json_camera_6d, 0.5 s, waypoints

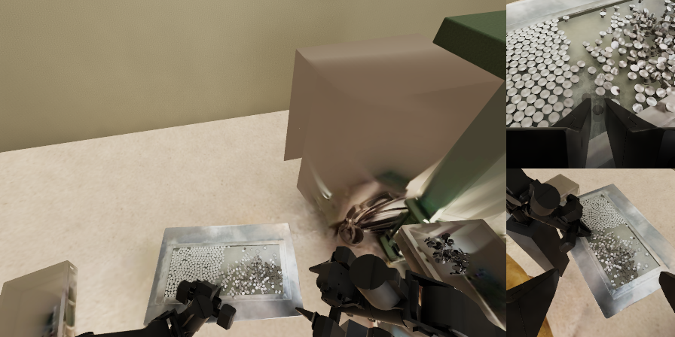R 119 262 530, -67 21 72, 44 -66 60, 86. L -115 388 781, 36 -13 93, 90 32 -30, 10. Camera 847, -2 -67 -74
{"right": {"position": [0.119, 0.262, 0.530], "rotation": [-0.600, -0.719, -0.351, 0.444, -0.664, 0.601], "gripper": 0.086}, "left": {"position": [-0.115, 0.388, 0.781], "rotation": [0.260, -0.938, -0.228, 0.897, 0.322, -0.304], "gripper": 0.010}}

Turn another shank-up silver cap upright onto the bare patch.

{"right": {"position": [0.119, 0.262, 0.529], "rotation": [-0.603, -0.717, -0.349, 0.446, -0.666, 0.598], "gripper": 0.086}, "left": {"position": [-0.116, 0.384, 0.775], "rotation": [0.265, -0.939, -0.220, 0.897, 0.323, -0.301], "gripper": 0.012}}
